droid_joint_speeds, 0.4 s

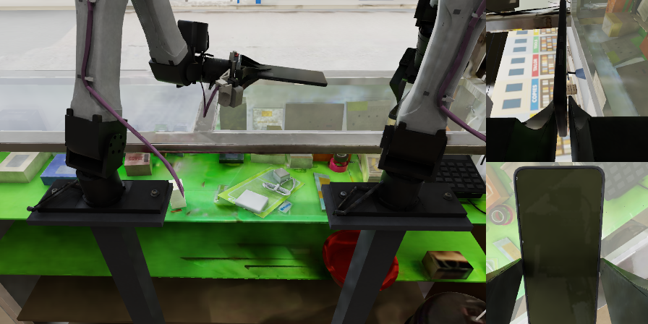R joints -23 87 47 -20 8 12, 290 -392 286, 40 -32 -86, -61 -79 2, 77. L joints -21 115 41 54 68 107, 340 -38 340, 0 -99 -12, -2 12 -99, 9. Camera -415 -5 661, 78 3 -62, 3 -100 -1

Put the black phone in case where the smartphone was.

[0.07, 0.03, 0.03, 0.01, -0.34, -0.52, 0.59, 0.00, 0.00, 0.00, 0.00, 0.00, 0.00, 1.00]
